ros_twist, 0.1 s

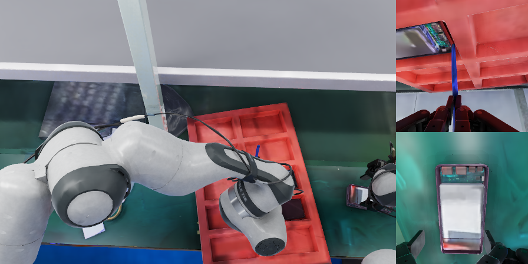R 370 -504 37, 4 16 -99, -98 17 -1, 84. L 434 -170 96, 84 0 -54, 3 100 4, 8. Camera -27 -21 1130, 47 3 -88, 5 -100 -1

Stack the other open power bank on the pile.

right_twist: {linear: {x: 0.020, y: 0.123, z: 0.039}, angular: {x: 0.13, y: 0.00, z: 0.14}}
right_gripper: {position: 0.084}
left_twist: {linear: {x: -0.007, y: 0.001, z: -0.011}, angular: {x: 0.00, y: 0.00, z: 0.00}}
left_gripper: {position: 0.000}
